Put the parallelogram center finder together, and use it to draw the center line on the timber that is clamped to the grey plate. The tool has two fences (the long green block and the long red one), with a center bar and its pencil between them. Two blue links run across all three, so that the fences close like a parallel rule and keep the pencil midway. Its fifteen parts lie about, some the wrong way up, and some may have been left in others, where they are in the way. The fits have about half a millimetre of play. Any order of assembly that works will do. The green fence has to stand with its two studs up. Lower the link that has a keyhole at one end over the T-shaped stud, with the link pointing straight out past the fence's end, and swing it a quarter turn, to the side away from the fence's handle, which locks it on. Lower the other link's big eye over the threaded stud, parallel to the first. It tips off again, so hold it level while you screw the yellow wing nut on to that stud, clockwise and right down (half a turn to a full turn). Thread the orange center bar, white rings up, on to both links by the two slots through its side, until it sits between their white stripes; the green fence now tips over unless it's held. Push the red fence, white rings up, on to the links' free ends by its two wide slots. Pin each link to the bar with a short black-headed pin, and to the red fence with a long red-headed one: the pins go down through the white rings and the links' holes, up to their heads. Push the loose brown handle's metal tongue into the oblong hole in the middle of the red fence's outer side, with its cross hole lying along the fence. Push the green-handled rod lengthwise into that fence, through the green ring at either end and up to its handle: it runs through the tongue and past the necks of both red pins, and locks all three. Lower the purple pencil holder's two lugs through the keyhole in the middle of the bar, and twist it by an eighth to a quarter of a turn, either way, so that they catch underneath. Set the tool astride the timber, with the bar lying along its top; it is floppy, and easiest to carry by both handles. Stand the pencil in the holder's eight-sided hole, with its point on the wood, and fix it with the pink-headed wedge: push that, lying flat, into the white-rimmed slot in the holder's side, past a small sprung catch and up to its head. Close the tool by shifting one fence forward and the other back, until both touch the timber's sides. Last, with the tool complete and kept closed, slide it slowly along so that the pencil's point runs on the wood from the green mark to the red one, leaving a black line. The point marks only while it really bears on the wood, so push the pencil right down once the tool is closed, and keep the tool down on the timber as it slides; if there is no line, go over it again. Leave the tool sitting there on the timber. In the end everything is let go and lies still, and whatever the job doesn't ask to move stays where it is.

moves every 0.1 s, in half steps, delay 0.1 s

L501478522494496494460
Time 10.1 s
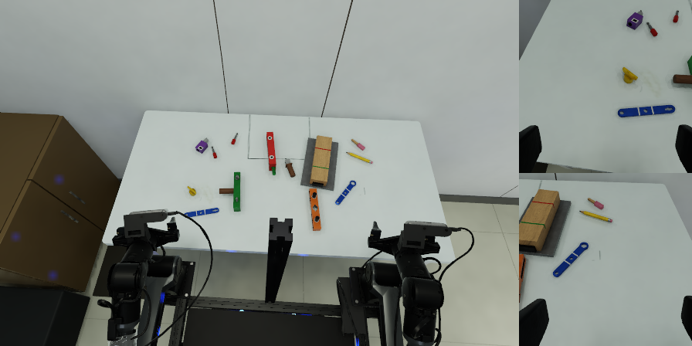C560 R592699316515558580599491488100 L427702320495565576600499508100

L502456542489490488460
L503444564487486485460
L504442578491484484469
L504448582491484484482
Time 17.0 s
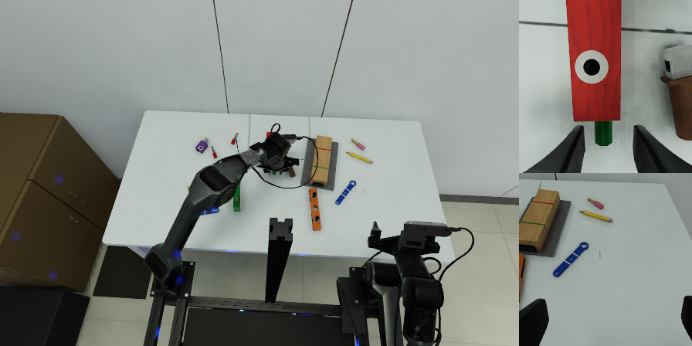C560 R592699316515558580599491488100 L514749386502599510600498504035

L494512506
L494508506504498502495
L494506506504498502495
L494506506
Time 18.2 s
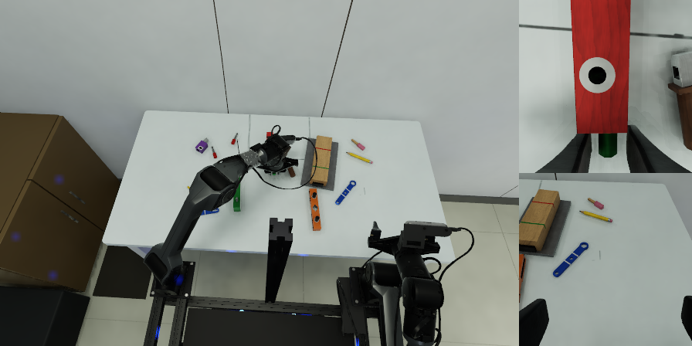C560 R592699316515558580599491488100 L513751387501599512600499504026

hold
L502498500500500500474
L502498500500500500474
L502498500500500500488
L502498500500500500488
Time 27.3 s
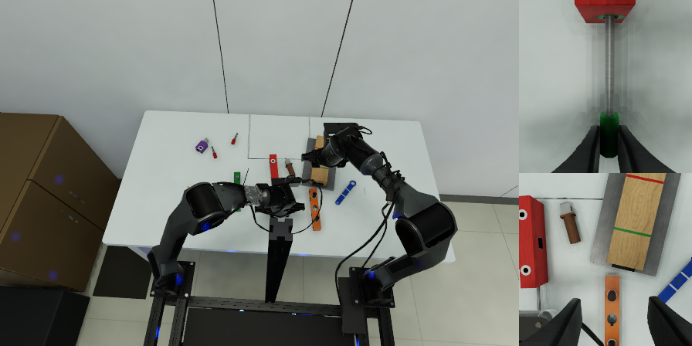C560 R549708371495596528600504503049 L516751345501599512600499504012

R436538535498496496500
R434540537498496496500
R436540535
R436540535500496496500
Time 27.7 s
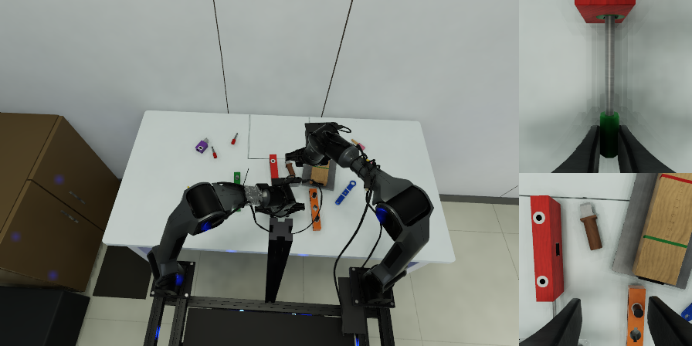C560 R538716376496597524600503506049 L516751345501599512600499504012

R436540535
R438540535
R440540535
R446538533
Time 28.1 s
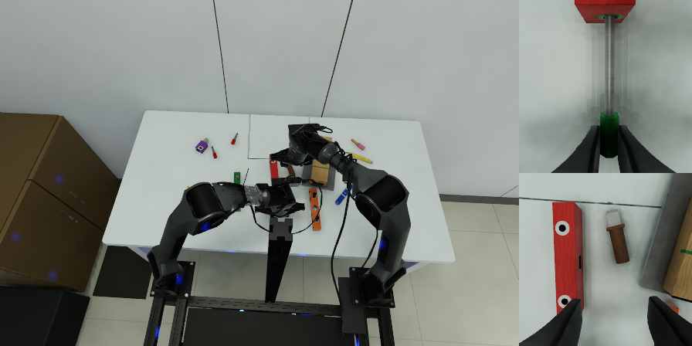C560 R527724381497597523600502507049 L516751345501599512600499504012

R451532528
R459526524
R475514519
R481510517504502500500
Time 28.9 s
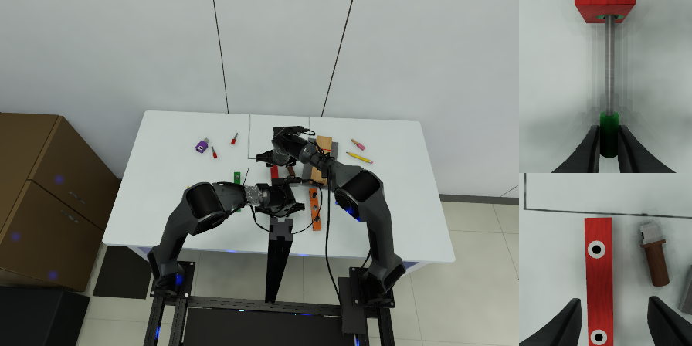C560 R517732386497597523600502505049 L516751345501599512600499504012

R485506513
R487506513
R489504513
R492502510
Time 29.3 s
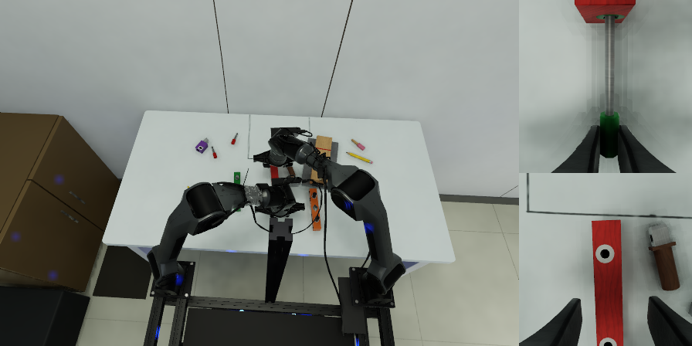C560 R515734386497597523600502504049 L516751345501599512600499504012

R494498510
R496496508
R498496508
R498496508
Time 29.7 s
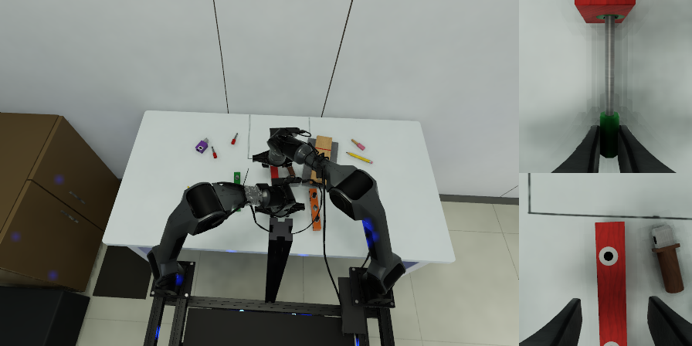C560 R514735387497597523600502504049 L516751345501599512600499504012

R498496508
R498496506
R498498504
hold
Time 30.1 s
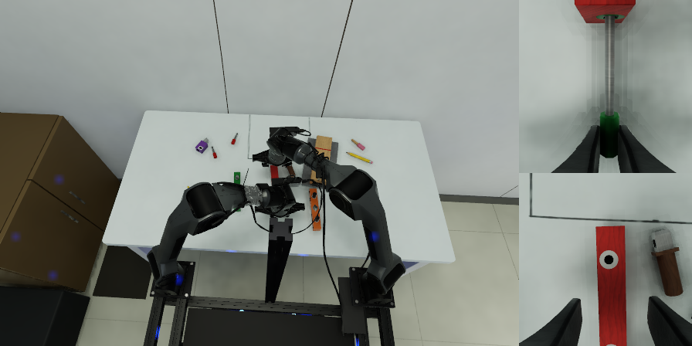C560 R514735387498597524600501504049 L516751345501599512600499504012

hold
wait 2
R500518506
R501534512
R501532512
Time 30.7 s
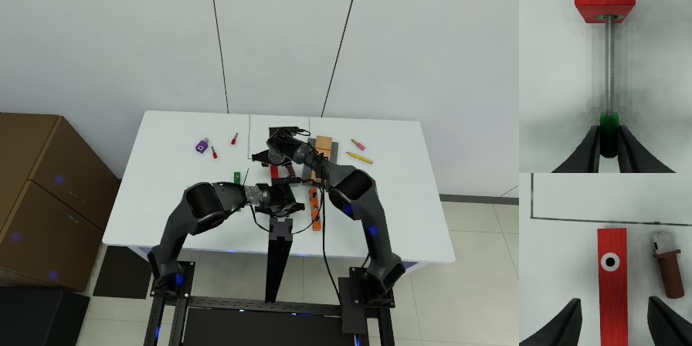C560 R513736388497597525600502505049 L516751345501599512600499504012

R505534512500502500500
R504530510
R506526510
R508528508
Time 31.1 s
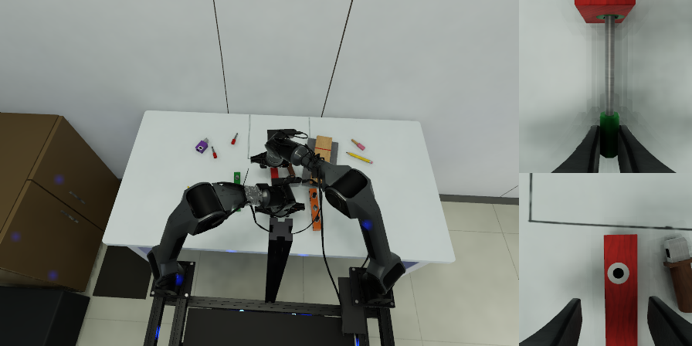C560 R512740390496597525600502505049 L516751345501599512600499504012

R510526506
R510522506
R510522504
R510522504
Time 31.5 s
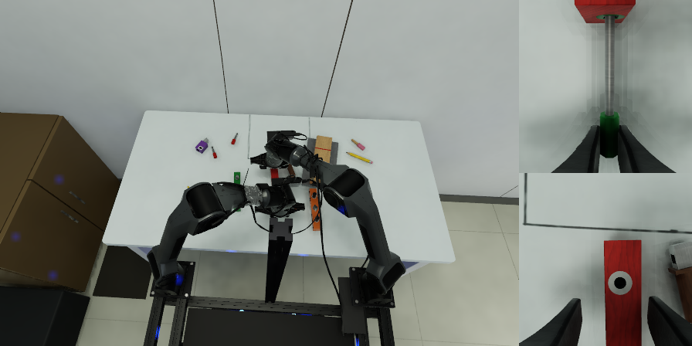C560 R512744391496597526600502505049 L516751345501599512600499504012

R510522504
R510520504
R512514501500502498495
R512510501500502498495
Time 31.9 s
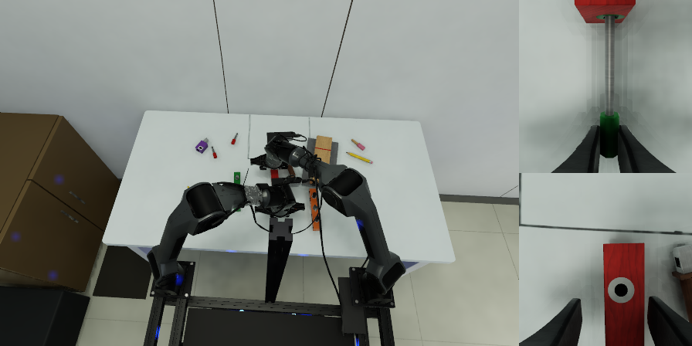C560 R512746391497597525600502505048 L516751345501599512600499504012

R510506500
R510504498
R510506498
R510506498
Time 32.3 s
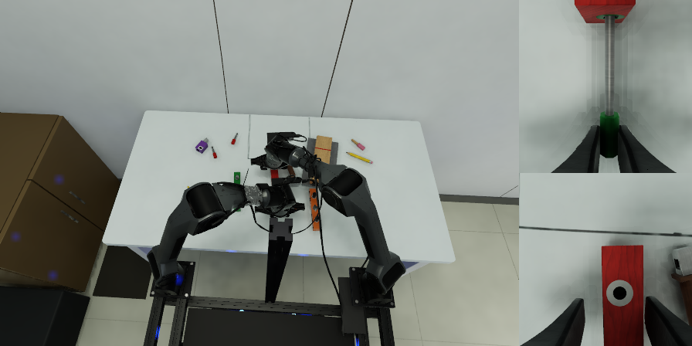C560 R512747392497597526600502505045 L516751345501599512600499504012

R508504500498500498494
R506502500500500500494
R504500500
hold
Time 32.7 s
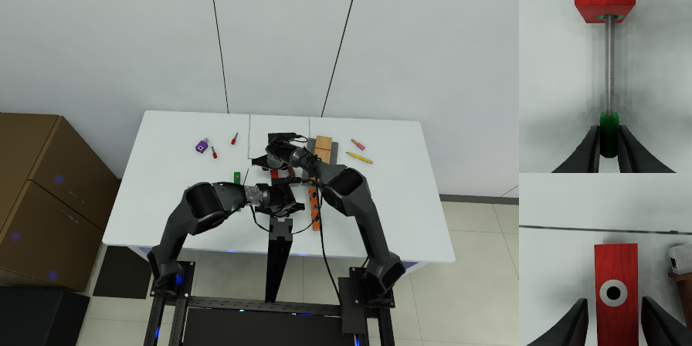C560 R513748391498597525600501504040 L516751345501599512600499504012

R500494502
R498494502
R498494502500500500461
R498496502500500500461
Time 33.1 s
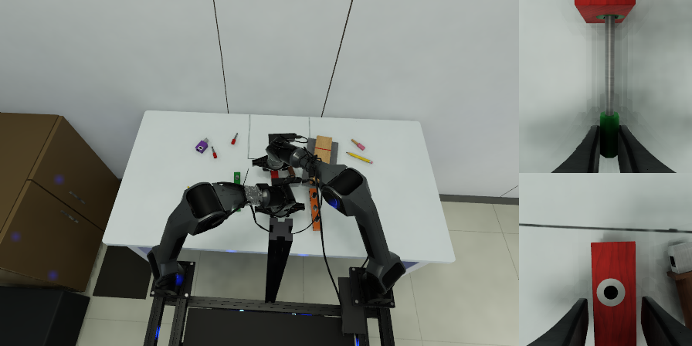C560 R513748391498597525600501504033 L516751345501599512600499504012

R500496502500500500476
R498496500500500500475
R498496500500500500475
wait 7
R498498510 L500500494
R499498518 L500500490
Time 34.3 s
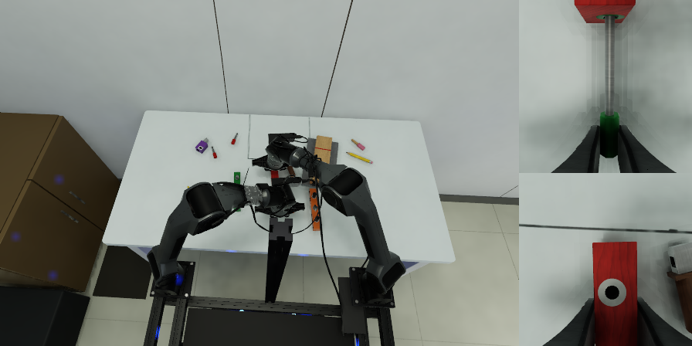C560 R513748391498597525600501504026 L516751345501599512600499504012

R499496530 L501500484
R498496542 L501500476
R501496554 L500500468
R503496562506502504490 L502500460
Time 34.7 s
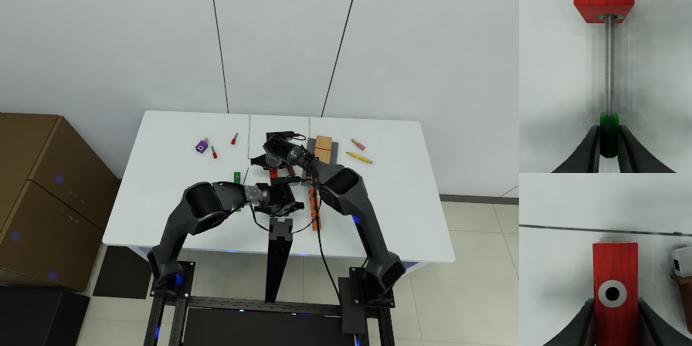C560 R512748392500598521600499506026 L516751346501599513600499505013

R507494560508504506490 L504502458
R507492566512504507490 L506502452496504500490
R507492570514504507490 L506502450496504500490
R508492574516504507490 L507502446494506500490
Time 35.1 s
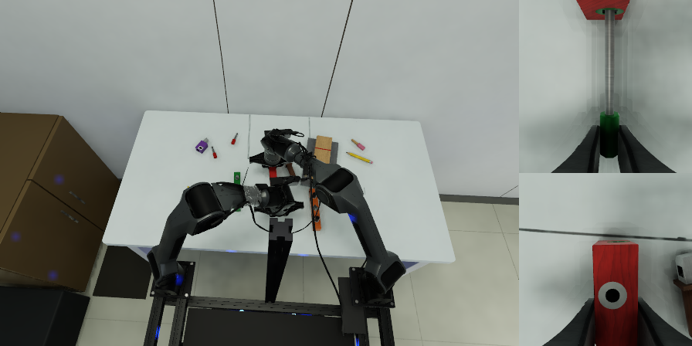C560 R511748393501599517600498506026 L515751347501599515600498506013

R510492574516504509490 L507502444494506500490
R509494572516504509490 L507502446494506500490
R505494560514502505490 L506498456
R502496546512500503490 L506494468
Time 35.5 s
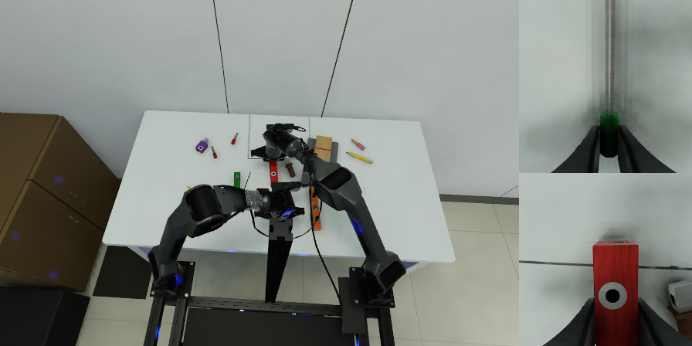C560 R512747401499598521600500504026 L516752341500599514600499504013

R500500534508498502490 L505492478
R499504520 L505490484
R500506510 L506490490
R502508504 L506488492
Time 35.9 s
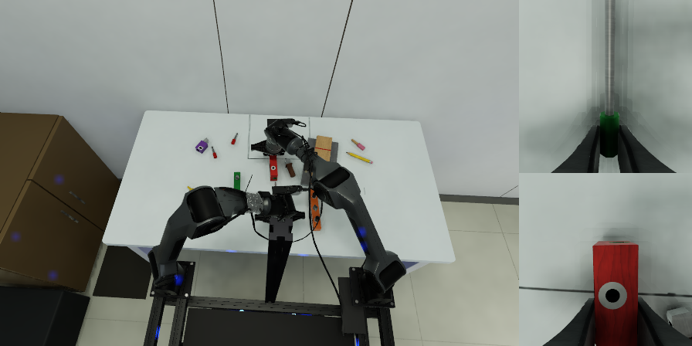C560 R512746406497597525600502504026 L516753338500599512600500503013

R502508502 L506488492
R502508504 L506488492
R502508502 L504488494
R502506502 L504490498
R502506502 L502494500
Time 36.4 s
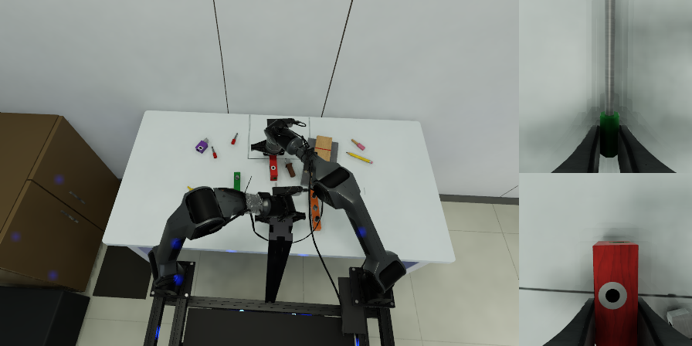C560 R512746406497597525600502504026 L516752337501599512600499503013

R502506502
R502506502
R502506502
R502506502
R502506502
R502504502
R502504502
R502504502
R500504502
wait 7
R502502500500502500516
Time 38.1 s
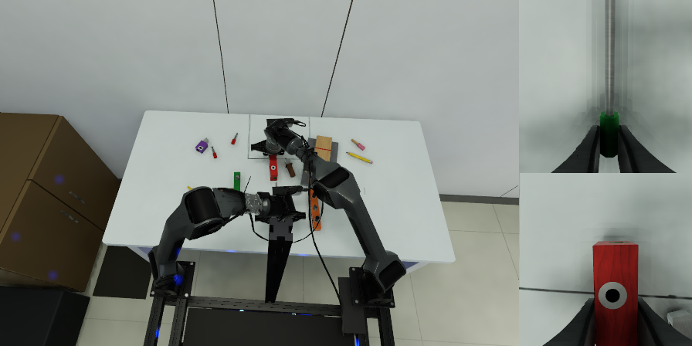C560 R512746406497597525600502505026 L516752337501599512600499503012

R502502500500502500516
R502500500500502500512
R498494492
R493490488
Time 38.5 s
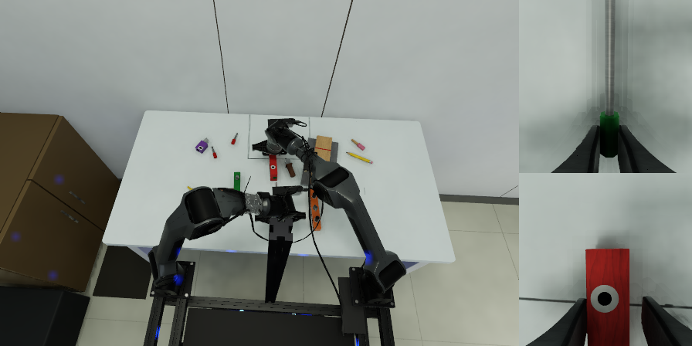C560 R513748408498596526600501504040 L516752337501599512600499503012

R493490488
R498492490
R497480486 L496476492500502500490
R495470482496498500500 L493450484500504500490
R493466482 L472440495498510502490
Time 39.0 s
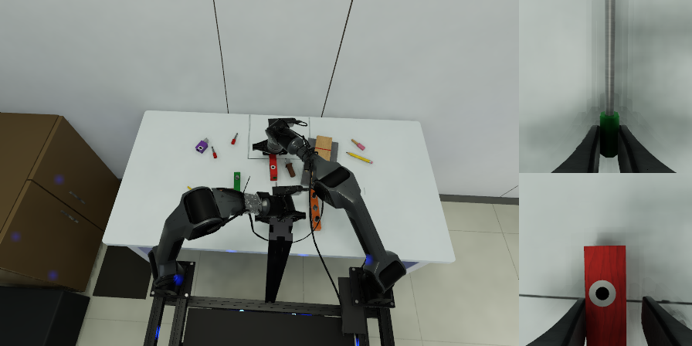C560 R514746407499597526600501504040 L516750337502599513600498503012

R493468484 L451442512498514504490
R491470488 L441452525498516504490
R492472492 L432466537498514504490
R494474492 L426474546500514504490
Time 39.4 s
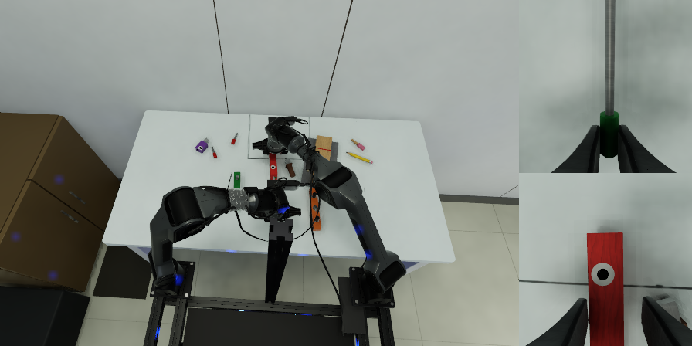C560 R514742405499597525600500504040 L510740338503599512600498496012

R494478492 L428482546500514504490
R494480494 L428486548500514504490
R494482494 L428490550498516502490
R494486494 L428494550498514502490
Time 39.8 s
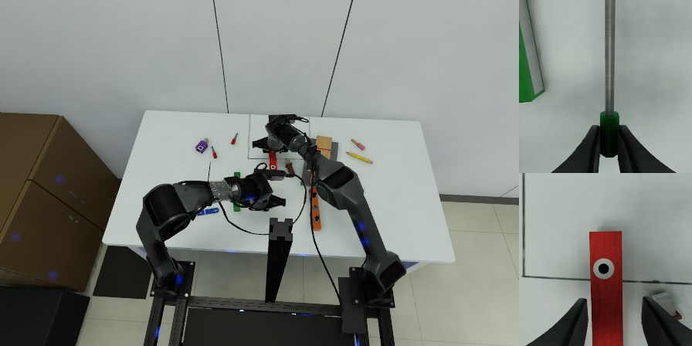C560 R514739405499597525600500504040 L498736346502599511599499490012

R492486494 L428498550500514502490
R492484496 L430500551500514502490
R492484496 L434502551502516500490
R492486498 L434504553502516498490
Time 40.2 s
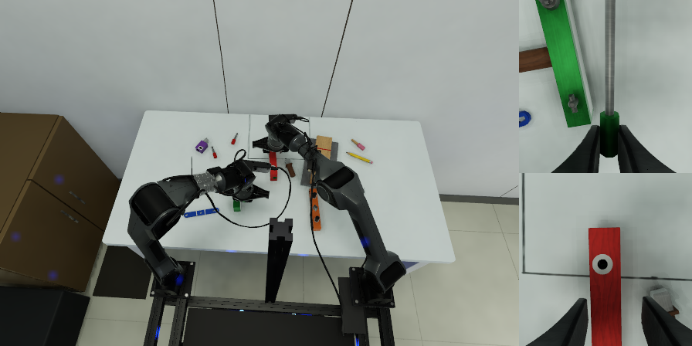C560 R514738404499597524600500504040 L486735353501600509599501483012

R492490498 L435508555502516498490
R492492498 L437510555502514500490
R490492498 L437516555502514500490
R492492498 L437520555502514500490
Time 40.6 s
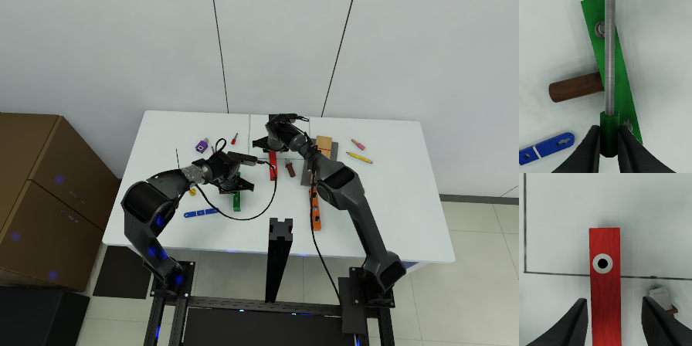C560 R514737404499597525600500504040 L474736361502600509597500476012

R492494498 L436526553502514500490
R496496498 L438536553500516500490
L438542551500516500490
L450538542500514500490
